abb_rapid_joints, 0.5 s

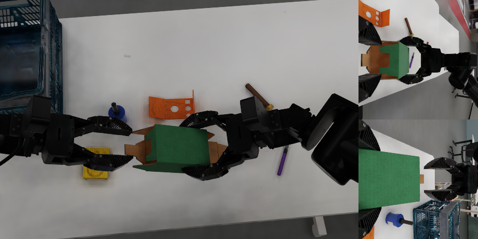R joints -38 -40 70 -75 -33 -12 45, 410 -18 114, 3 91 -41, 100 -3 0, 81. L joints -33 49 -53 -81 32 -8 -61, 416 95 166, -3 -90 -42, -100 4 1, 49. Camera 146 19 905, 39 -4 -92, -11 -99 0
T_ROB_R: MoveAbsJ [-38.0,-40.0,69.8,-75.4,-33.3,-11.6,45.3], vmax, fine, tool0;
T_ROB_R: g_MoveTo 81.1;
T_ROB_L: MoveAbsJ [-32.7,48.6,-53.3,-80.9,31.9,-7.9,-60.6], vmax, fine, tool0;
T_ROB_L: g_MoveTo 48.5;

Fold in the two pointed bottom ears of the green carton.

T_ROB_R: g_MoveTo 65.9;
T_ROB_L: MoveAbsJ [-32.4,45.7,-54.3,-79.4,29.8,-8.0,-58.9], vmax, fine, tool0;
T_ROB_L: g_MoveTo 98.6;
